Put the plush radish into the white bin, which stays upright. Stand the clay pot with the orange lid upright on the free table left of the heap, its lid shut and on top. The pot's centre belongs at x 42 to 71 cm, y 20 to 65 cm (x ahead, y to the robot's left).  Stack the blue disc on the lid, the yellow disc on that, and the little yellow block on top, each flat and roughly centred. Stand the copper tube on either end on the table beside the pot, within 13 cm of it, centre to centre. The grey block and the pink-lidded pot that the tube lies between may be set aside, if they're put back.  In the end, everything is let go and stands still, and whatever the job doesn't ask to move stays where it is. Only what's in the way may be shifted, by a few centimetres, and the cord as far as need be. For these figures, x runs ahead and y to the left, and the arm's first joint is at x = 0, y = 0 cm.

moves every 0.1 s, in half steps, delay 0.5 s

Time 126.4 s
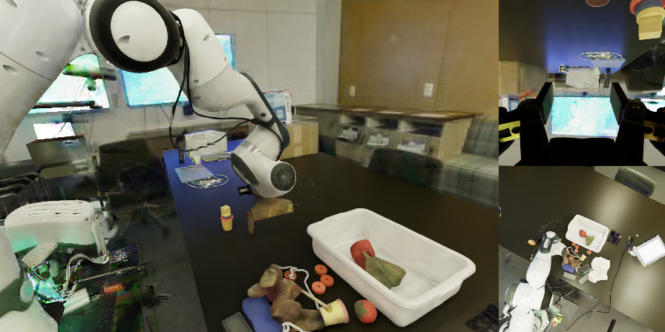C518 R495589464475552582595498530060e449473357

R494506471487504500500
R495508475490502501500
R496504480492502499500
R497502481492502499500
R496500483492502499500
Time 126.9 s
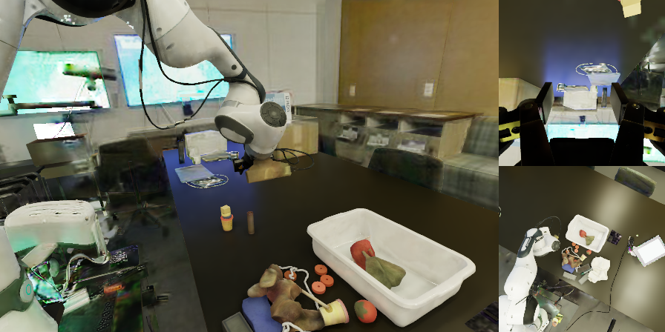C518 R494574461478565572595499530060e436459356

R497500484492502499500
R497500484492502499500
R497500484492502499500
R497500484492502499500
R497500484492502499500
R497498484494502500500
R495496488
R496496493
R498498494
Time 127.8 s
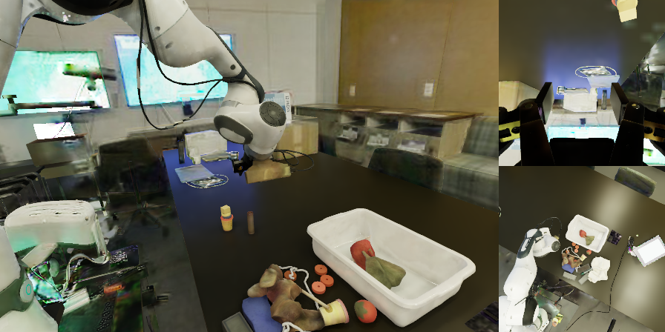C518 R494575460478566572595500530060e436459356

R499500496
hold
hold
hold
hold
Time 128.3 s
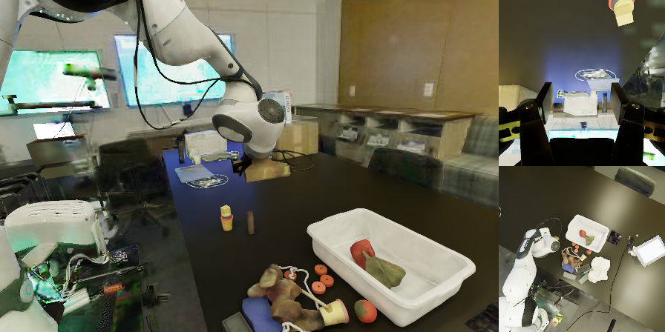C518 R493575458478568570596500529060e435458356

hold
hold
hold
hold
hold
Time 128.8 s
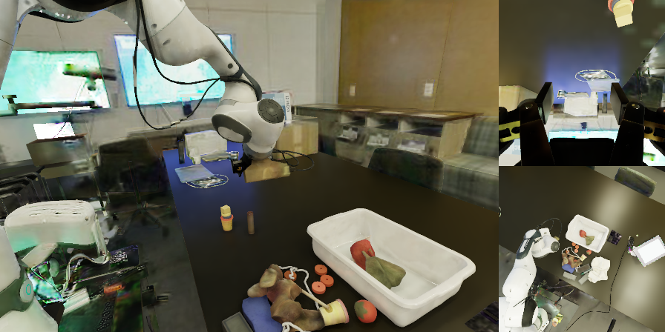C518 R493575458479568570596500529060e435458355

hold
hold
hold
hold
hold
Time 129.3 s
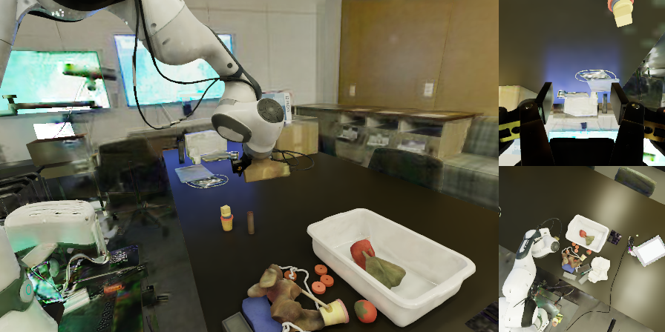C518 R493575458479568570596500529060e435458355

hold
hold
hold
hold
hold
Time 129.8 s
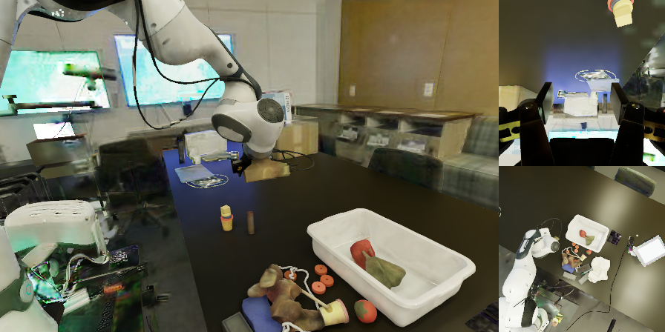C518 R493575458479568570596500529060e435458355

done
